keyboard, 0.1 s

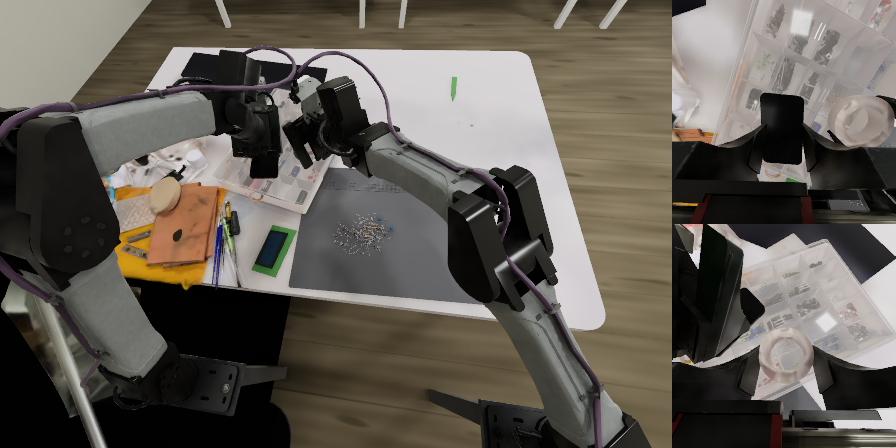R -97 495 473, -63 46 63, 71 1 70, 76. L -201 496 455, -3 81 58, 100 1 4, 54. Camera 564, -6 89 46, 100 7 0

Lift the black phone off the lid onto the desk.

R> f1 x13 L> f1 x18
